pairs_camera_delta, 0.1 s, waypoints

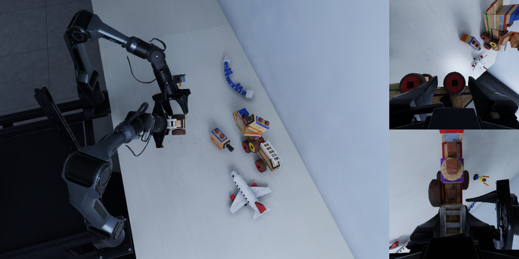R -104 -17 1177, 28 3 96, -2 -100 4, 31. L -63 -69 1207, 33 87 38, 82 -6 -57, 69. Camera 1129, 0 -56 -83

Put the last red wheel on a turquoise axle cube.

R: position x=-1 y=-4 z=+0 rotation rx=+0.1 ry=-0.2 rz=-0.2 grip=-13 | L: position x=-3 y=-1 z=-5 rotation rx=-1.1 ry=+0.0 rz=+0.5 grip=+1
